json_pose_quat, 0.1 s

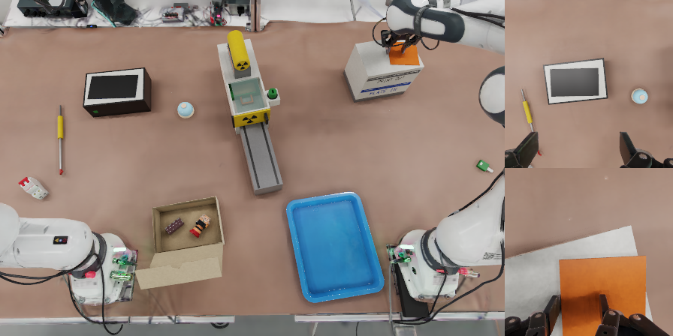R 692 -498 183, 0 -16 -99, -5 -99 16, 45. L 591 510 461, 6 2 -100, 0 -100 -2, 84. Camera -86 18 1053, 35 1 -94, -1 -100 -1
{"right": {"position": [0.692, -0.498, 0.183], "rotation": [0.078, 0.997, -0.024, 0.003], "gripper": 0.045}, "left": {"position": [0.591, 0.510, 0.461], "rotation": [0.008, -1.000, -0.001, -0.030], "gripper": 0.084}}

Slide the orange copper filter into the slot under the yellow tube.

{"right": {"position": [0.689, -0.517, 0.183], "rotation": [0.073, 0.997, -0.010, -0.001], "gripper": 0.044}}
